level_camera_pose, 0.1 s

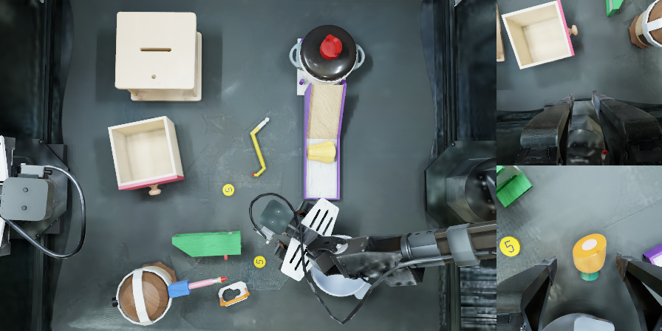R 88 821 -76, -31 94 14, 51 4 86, 59. L -295 604 -5, 34 94 -1, -1 0 -100, 19. Camera 854, 1 100 6, 100 -1 0
R522705231469594514551504586059 L426651249534594499499500400019

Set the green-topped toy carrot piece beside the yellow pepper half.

R522707232470594514552504585060 L426651249534594499498500400018
